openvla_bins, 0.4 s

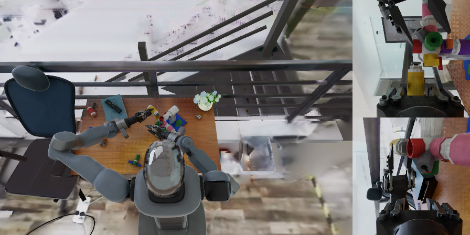R -182 67 1315, -79 -28 54, 25 66 71, 44. L -157 -45 1361, 87 -44 22, 0 45 89, 34. Camera 1370, 0 -48 -88

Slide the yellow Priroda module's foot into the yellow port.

128 128 128 128 128 128 111 128 130 132 128 128 128 0
